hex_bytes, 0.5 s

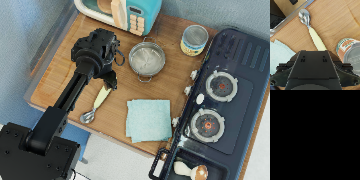R -71 672 261, -8 99 -15, -51 9 86, 34. Camera 771, 0 94 33, 100 0 0

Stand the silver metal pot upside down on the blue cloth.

6AA7CB710840939C4C752
